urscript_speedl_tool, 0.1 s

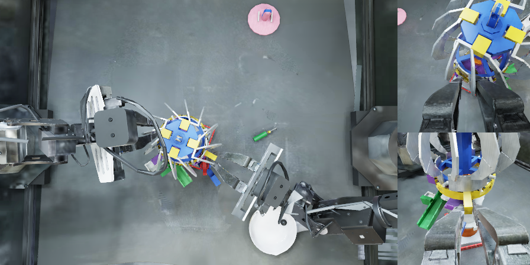R 32 553 -18, -85 23 47, 49 1 87, 10. L -84 505 33, 72 68 12, 17 0 -99, 9. Camera 721, 0 100 6, 100 0 0

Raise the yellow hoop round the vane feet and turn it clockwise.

speedl(in_tool([0.000, 0.018, -0.001, 0.26, 0.01, -0.08]), a=5) # right
rq_move(255) # right
speedl(in_tool([0.000, 0.000, 0.000, 0.00, 0.00, 0.00]), a=5) # left
rq_move(220) # left
